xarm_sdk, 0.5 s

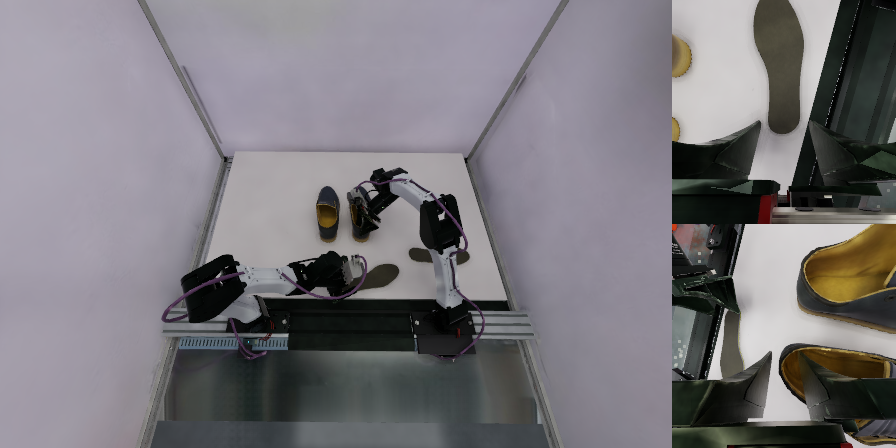R 325 -36 74, -41 73 -55, 91 26 -33, 40. L 126 14 34, 18 -71 -68, -97 -25 1, 76. Camera -156 48 946, 50 0 -87, 1 -100 0
right.set_servo_cartesian([325.0, -35.8, 73.8, -149.2, -49.9, 81.2])
right.set_gripper_position(388)
left.set_servo_cartesian([125.5, 14.2, 34.3, 179.3, -47.4, -75.3])
left.set_gripper_position(738)

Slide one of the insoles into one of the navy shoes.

right.set_servo_cartesian([344.6, -86.9, 140.5, -167.7, -55.1, 88.1])
left.set_servo_cartesian([128.6, 6.9, 20.3, 180.1, -48.7, -74.9])
left.set_gripper_position(751)
